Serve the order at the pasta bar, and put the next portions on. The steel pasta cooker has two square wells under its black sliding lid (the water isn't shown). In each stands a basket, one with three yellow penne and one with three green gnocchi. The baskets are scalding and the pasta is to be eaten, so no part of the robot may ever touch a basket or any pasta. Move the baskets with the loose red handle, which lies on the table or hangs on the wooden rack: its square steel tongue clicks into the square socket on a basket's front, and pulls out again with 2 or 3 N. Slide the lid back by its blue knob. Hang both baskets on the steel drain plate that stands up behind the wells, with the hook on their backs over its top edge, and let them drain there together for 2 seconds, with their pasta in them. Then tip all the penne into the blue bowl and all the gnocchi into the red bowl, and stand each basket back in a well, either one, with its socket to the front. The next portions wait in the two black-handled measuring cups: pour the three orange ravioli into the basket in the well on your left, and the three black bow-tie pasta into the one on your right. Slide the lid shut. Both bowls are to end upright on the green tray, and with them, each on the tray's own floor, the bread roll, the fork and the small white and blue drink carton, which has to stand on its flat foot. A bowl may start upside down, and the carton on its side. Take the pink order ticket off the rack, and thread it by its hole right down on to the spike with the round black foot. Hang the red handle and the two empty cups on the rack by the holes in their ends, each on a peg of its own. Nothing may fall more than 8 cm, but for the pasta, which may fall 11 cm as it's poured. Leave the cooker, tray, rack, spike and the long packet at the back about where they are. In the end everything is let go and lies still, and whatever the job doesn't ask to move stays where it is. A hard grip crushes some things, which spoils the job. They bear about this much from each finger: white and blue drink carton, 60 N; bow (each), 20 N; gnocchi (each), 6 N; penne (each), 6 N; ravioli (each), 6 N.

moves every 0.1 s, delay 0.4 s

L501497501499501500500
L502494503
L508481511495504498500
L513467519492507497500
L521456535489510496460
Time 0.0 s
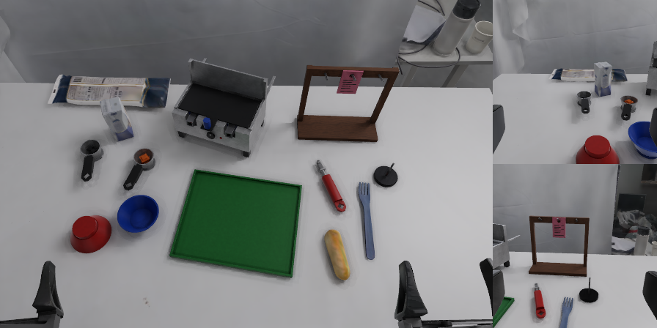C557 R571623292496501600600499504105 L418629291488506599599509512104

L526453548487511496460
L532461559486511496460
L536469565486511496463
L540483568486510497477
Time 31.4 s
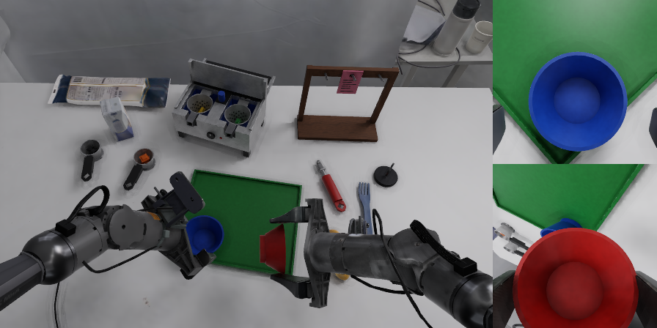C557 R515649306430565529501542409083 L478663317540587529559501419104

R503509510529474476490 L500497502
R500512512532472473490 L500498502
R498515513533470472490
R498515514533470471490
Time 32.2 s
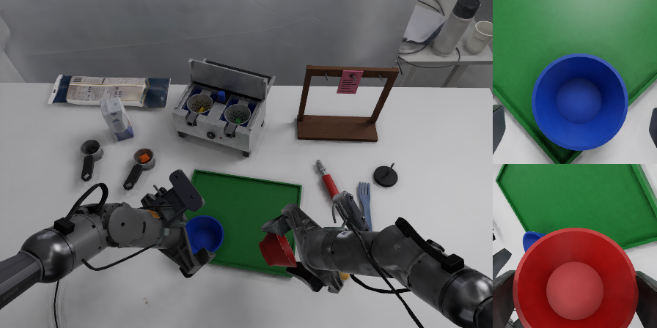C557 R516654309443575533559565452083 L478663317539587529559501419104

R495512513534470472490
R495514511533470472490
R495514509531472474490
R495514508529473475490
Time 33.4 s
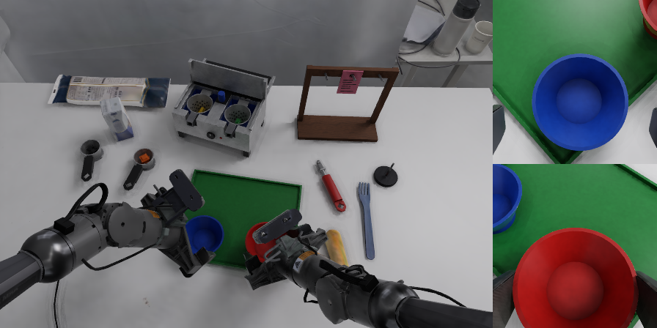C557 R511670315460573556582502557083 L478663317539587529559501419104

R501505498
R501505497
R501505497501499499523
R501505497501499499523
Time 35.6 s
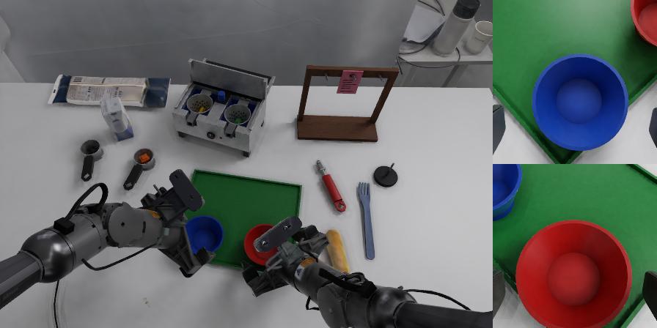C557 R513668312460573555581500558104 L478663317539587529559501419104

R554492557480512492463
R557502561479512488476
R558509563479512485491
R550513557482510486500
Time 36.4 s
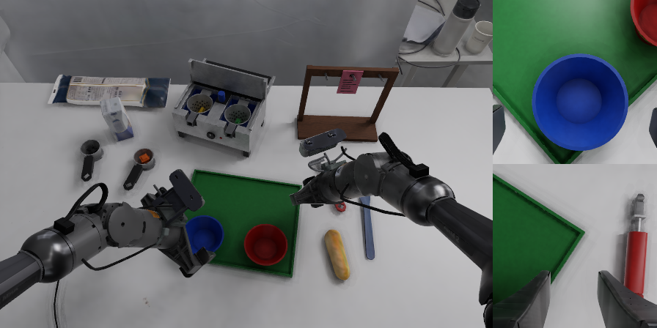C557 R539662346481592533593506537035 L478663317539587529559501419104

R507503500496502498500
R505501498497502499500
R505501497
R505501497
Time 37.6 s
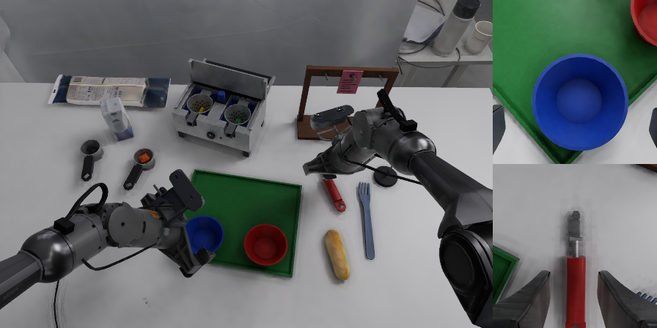C557 R547666355491596525595501530035 L478663317539587529559501419104

R499504504501499500500
R498513506
R498521508
R497526510501500501500
R496527509
R497521507
R497515506
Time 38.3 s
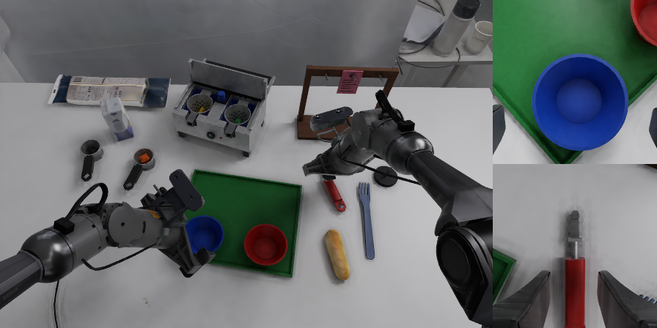C557 R547669355491597524595501530035 L478663317539587529559501419104

R497509504
R498505502
R498503501
R498502501
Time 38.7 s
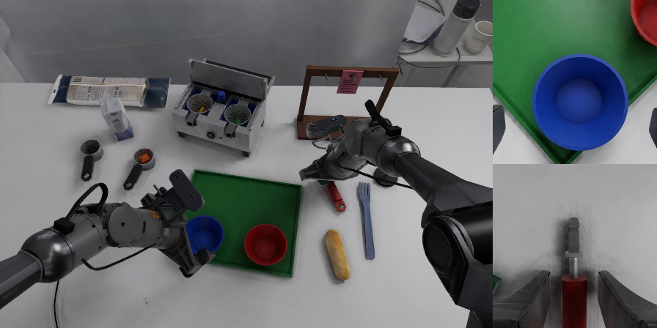C557 R547677357491597524595501530035 L478663317539587529559501419104

R498502500
R498502500
R498501500
hold
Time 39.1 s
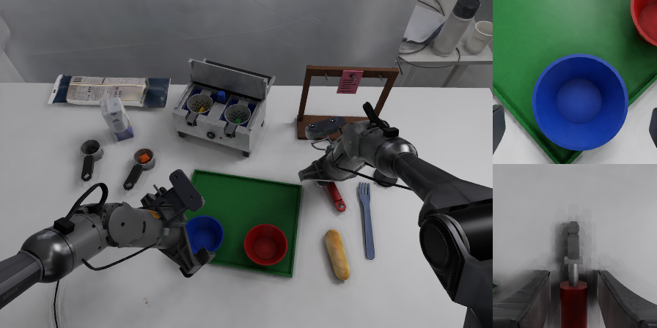C557 R546678358491597524595501530035 L478663317539587529559501419104

R498500500499499500466
R499500499499499500466
R499500499499499500481
R499500499499500500483
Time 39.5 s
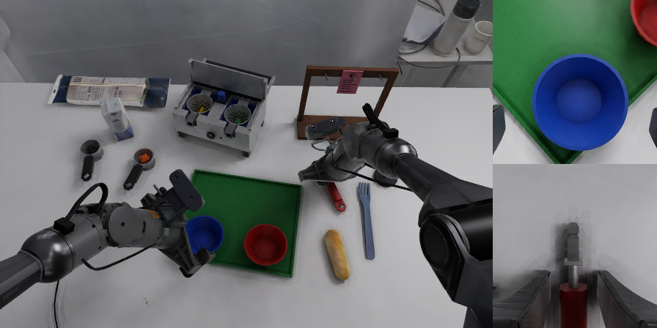C557 R546678358491596525595501530035 L478663317539587529559501419104

R499500499499500500483
R499500500499500500483
hold
hold
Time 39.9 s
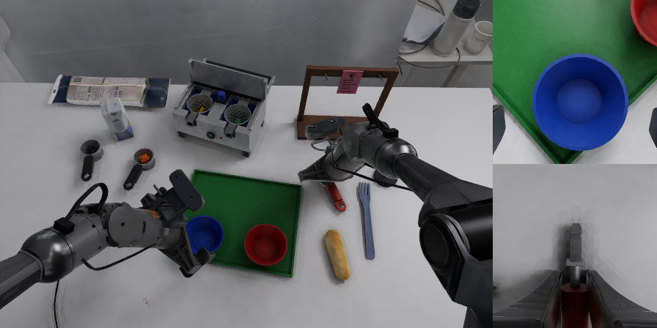C557 R546678358491596525595501531018 L478663317539587529559501419104

hold
hold
R500499499 L501499498497496497500
R500497498 L503498496493493495500
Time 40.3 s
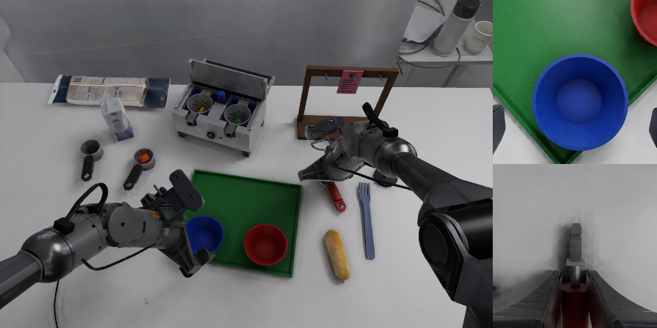C557 R546678358491597525595501531018 L478663317539587529559501419104

R497490498500503503490 L506491499486484489500
R494482499499505505490 L508485504480477484500
R485471499499512512490 L509477512476470478460
R477462501500519518490 L509473517473465475460
R467457502500526525490 L509471520471463473460
R461456502498531530490 L510471521470462472464
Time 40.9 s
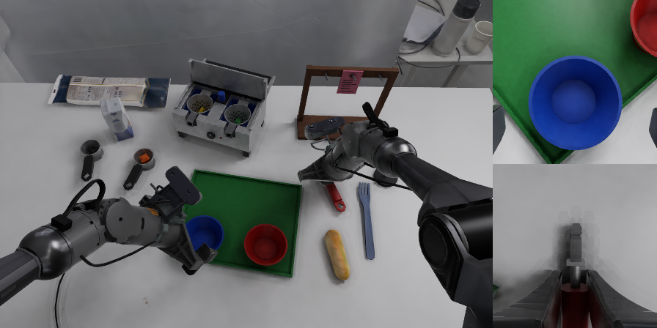C557 R545678357490597523595503529018 L479660318544586526569487429104

R457457502495533534490 L510471521469463472477
R455457501493534536490 L509471521469463472492
R455458499490533536490 L509471520469463472500
R455458499488532536490 L509471519469464472500
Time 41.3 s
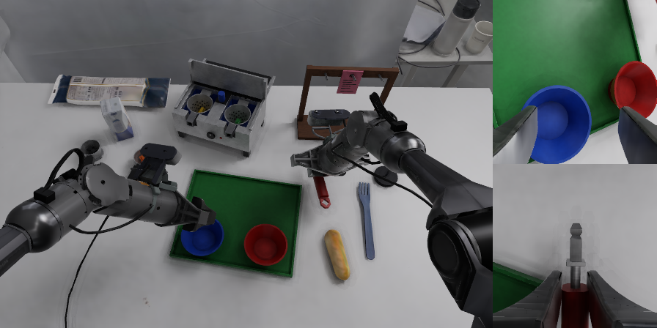C557 R536667357473593525596526504018 L481650325557579523581450470042

R455458500486531536490 L508471520469463472500
R456458501484530537490 L507472522469463472500
R458459501483527535490 L506473522471464473500
R460461500482524533490 L506473521473466474500
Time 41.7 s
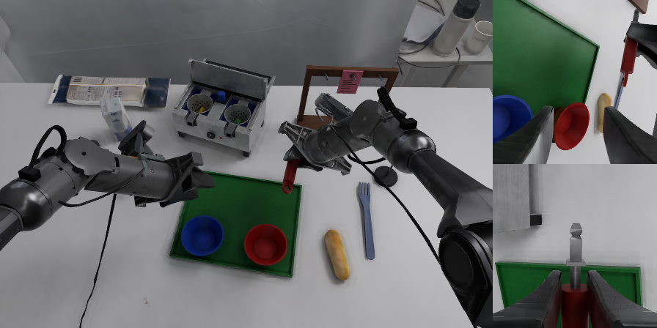C557 R521655356449581529573558464018 L484640333569567528563426523034

R466467499485519527490 L506475519478471478500
R473473499487515522490 L507475515483476481500
R483481500492510514490 L507480509490484487500
R490486500495507509490 L506485505494490491500
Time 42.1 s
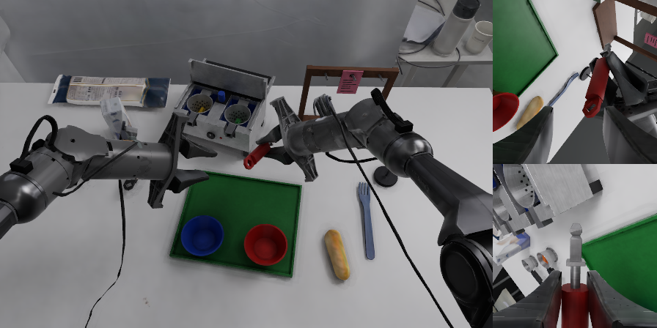C557 R507643356431565532532568434019 L486631340574557537522428566034

R497491501498504504490 L505490502498496495500
R500493501500503502490 L504494501499498497500
R501494501 L504495500
R501494501 L503496499
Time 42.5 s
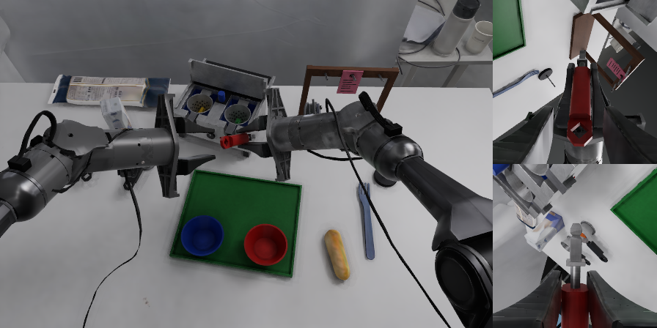C557 R499638355424555534511562422019 L487625344573552545495438579034

R501494501 L503496499
R501494501 L503497499
R501495501 L503497499
R500497500 L502498500
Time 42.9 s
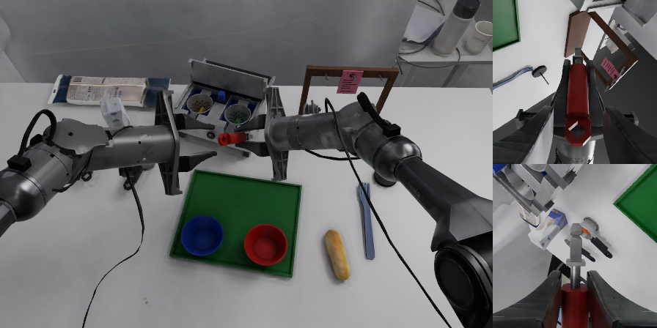C557 R499638356423554534509561421019 L487624345573551546493439579034

hold
hold
hold
hold
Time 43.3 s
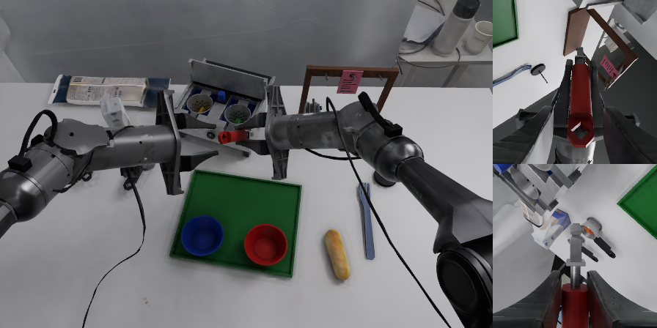C557 R499636356424554536508562422019 L488624345573550546492439579034

L501500501
L502501502
L506505506
L511509509
L515514513
L517518514
L515517513
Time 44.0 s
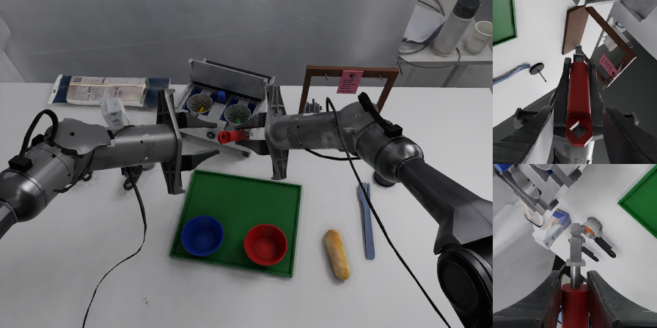C557 R499636356424554536508562422019 L488623345573549547492438578034

L513515511500500500500
L510512508
L507510506
L504508505
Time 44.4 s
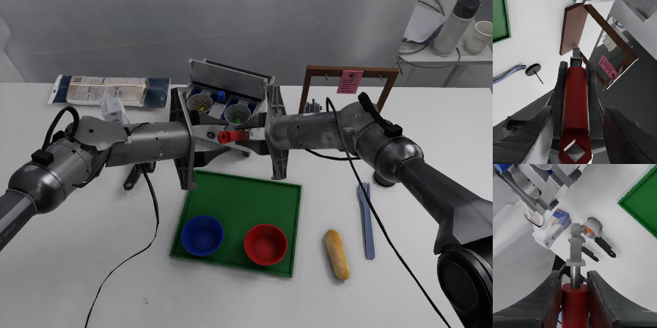C557 R499636356424554536508562422019 L494627349573549547491439579034

L502506503
L501506502
L501505502
L501506501500501501466
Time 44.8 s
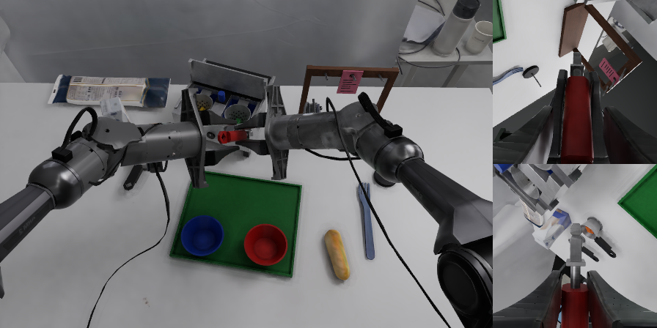C557 R499636356424554536508562422019 L496629351574549547490439579034

L501506501500501501466
L500505501500501501481
L499504501500500501482
L499503501500500501482
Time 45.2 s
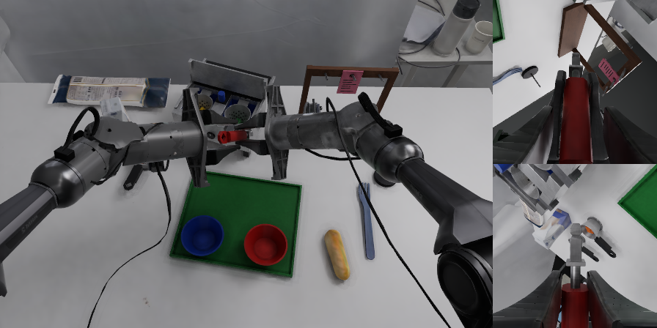C557 R499636356424554536507562422019 L497629351574549547490439579019

L499503501
L499503501
L499503501
L499502501
L499502500
L499502500
L499502500
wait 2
R500500499500499500519
R500500499500499500519
R500500500500499500515
R501500502 L500497498
R502500503 L501494498
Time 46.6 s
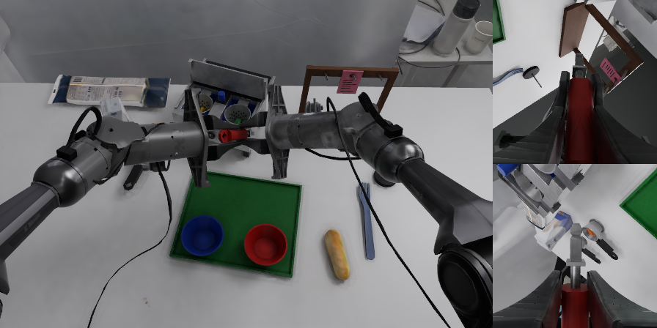C557 R499636356424554537507562422022 L497630351574549547491439579018

R502500503 L501495498
R502500503 L501495498
R503499502 L500495498
R504498500 L500496499
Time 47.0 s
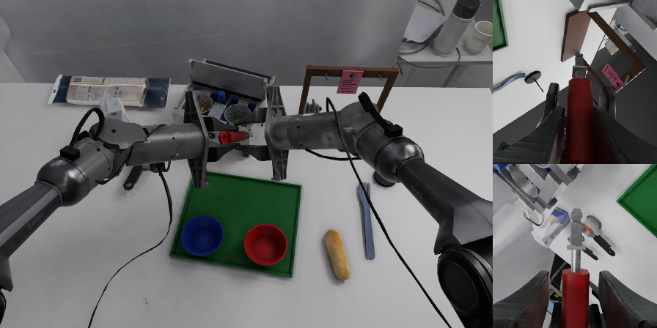C557 R499636355423554535508562422036 L497631352573550547492439579018

R512493496 L500497499
R520489493
R534487494504503495500
R543487497507504492500
R547493505515507484500 L499500500
R549499514522510477500 L497500500501500501490
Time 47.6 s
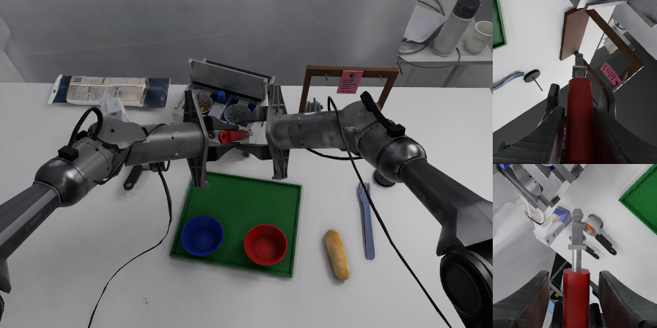C557 R500633355423553536507563423036 L497630352573550547491438578018

R547505521528511470517 L490502502506500507490
R546507525532511465517 L483504504510499512490
R543508526533508462508 L476508506518500522490
R540507525533506460500 L472512508524500528490
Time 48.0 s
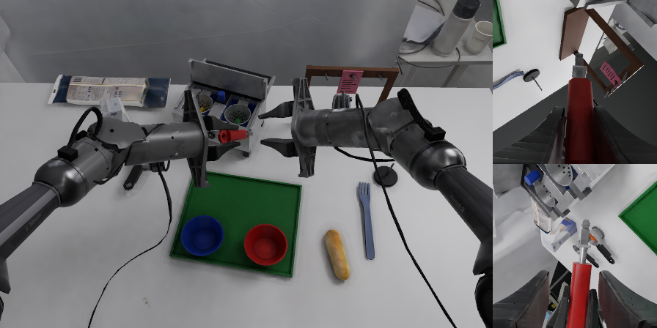C557 R513629355432557547513572432036 L496630351573550547491439579018

R539506524532505458500 L472515509528503534490
R538505524531505457500 L475516508530505538490
R537504524530504456500 L477516507531508540490
R537507524529503455500 L478516508532509541490
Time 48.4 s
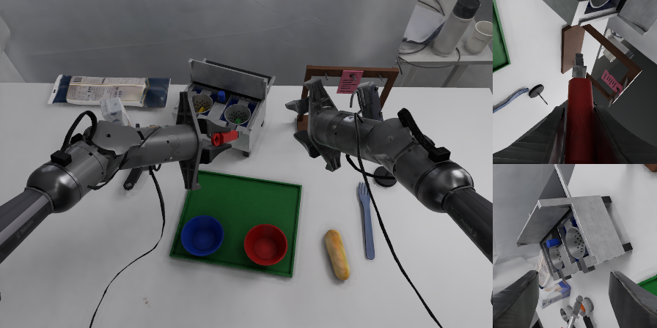C557 R527632363460556573539582458052 L490632352563555555503428569018

R535508523528503455500 L478515508532511541490
R533508522528502455500 L479514508531512541490
R533511522526502457500 L481513508531514541490
R534515521524502459500 L481513508531516541490
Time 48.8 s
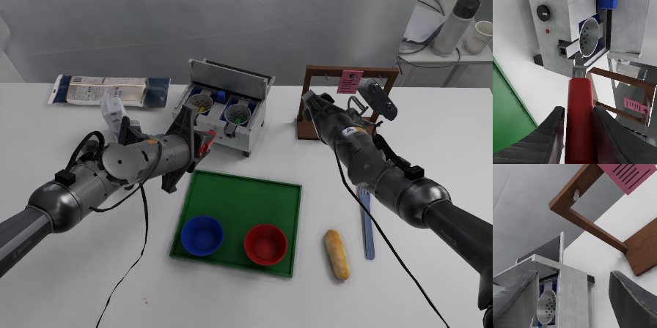C557 R539633371486539591574565483052 L482639353544559568541419543018

R534520518519503467500 L482516507530518541490
R531522514514503473500 L483520506529519541490
R521515509510502482500 L482526505525518538490
R513506506508501489500 L478530506522517535490
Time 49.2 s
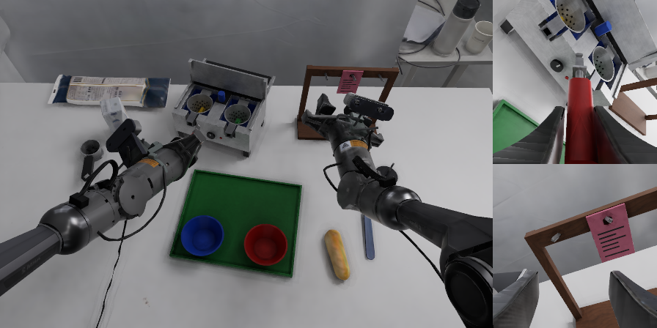C557 R549638379500514599596526496052 L474644355530551580578438510018

R506498503506500494500 L480528508516514527490
R503496501504500497500 L484525510512511521490
R502496500 L493514511508508513490
R502497500 L499507512506505508490
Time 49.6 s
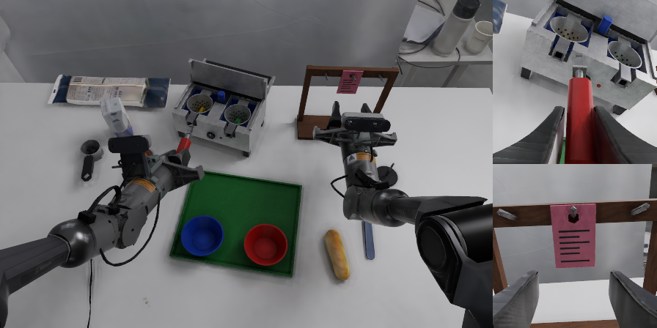C557 R557645383504503600600503496052 L467653355528542586595478479018

R502498500 L502502510504503504490
R502498500 L503498510504502502490
R502498500 L502496508504501500490
L502496507503501500490
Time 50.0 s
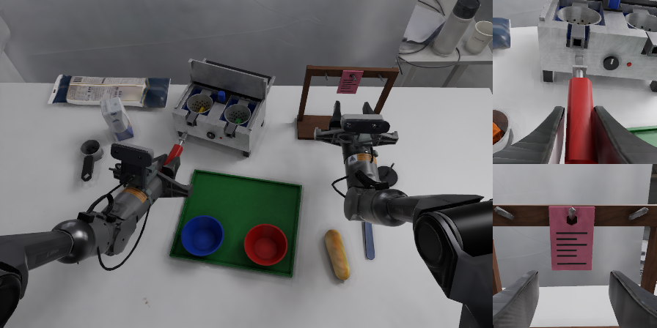C557 R557645383504501600600501496052 L463661357529541587595497469018

L501496506
L501496506
L501497505
L501498504
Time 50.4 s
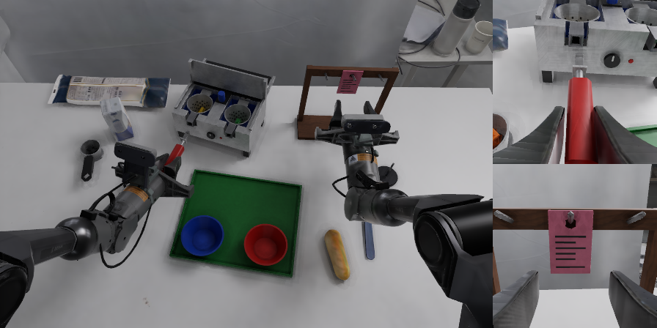C557 R558644383504499600600500496052 L463661358530540587595499468018

L501498503
L500499502
hold
hold
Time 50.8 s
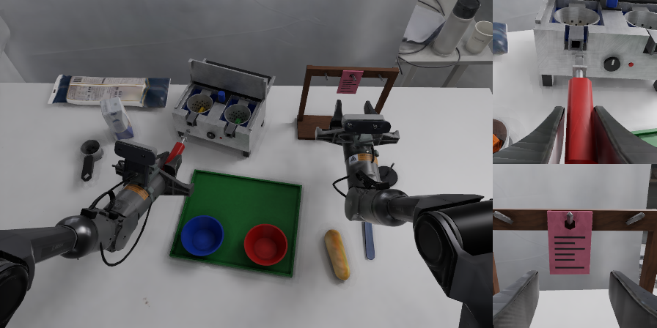C557 R558644384504499600600500496052 L464660360530539587594499467018

hold
R500501503
R500502505
R499501513
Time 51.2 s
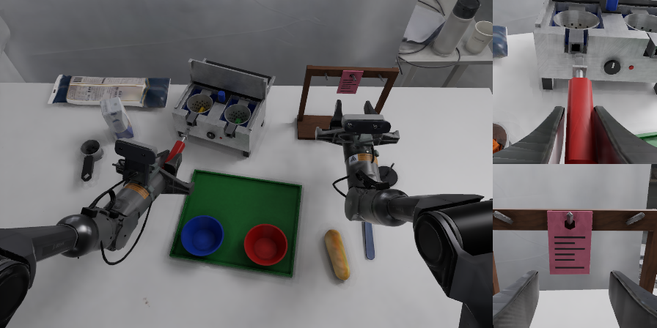C557 R558644384504499600600500496052 L464660360531538587594500467018

R498500519 L500500501
R498499523 L500500502
R499500524 L499501503
R500501521 L499501504500501500490
R501502517 L499501503
R500503512 L500501503
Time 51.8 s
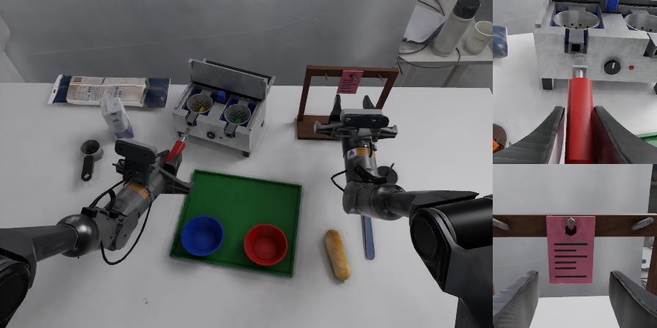C557 R557643389504497600600501496052 L464660360531538587594500467018

R500504509 L500501503
R499504506 L500501504
R499503505 L501500504
R499503504 L501500504
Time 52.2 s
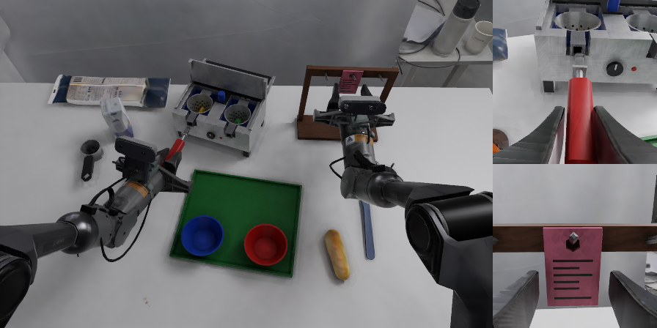C557 R557643395504498600600501496052 L463660362531538587594501466018

R500503503 L501501503
R500503502 L501503502
R499502501 L502502503
R499502501 L502501503
